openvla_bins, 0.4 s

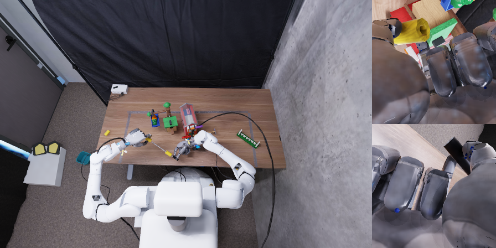R -73 247 1404, -38 92 -1, 25 9 -96, 14, tips -53 -151 231, -51 -173 231, -28 -145 135, -6 -146 132, 13 -153 122. L -261 106 1341, 27 7 96, 48 -87 -8, 20, tips -67 153 215, -69 184 218, -37 152 123, -16 154 122, 3 162 113. Camera 1455, -2 -46 -89

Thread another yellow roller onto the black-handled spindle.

128 128 128 128 128 128 0 128 128 128 128 128 128 128 128 128 128 128 128 128 128 128 135 133 129 128 128 128 0 128 128 128 128 128 128 128 128 128 128 128 128 128 128 128
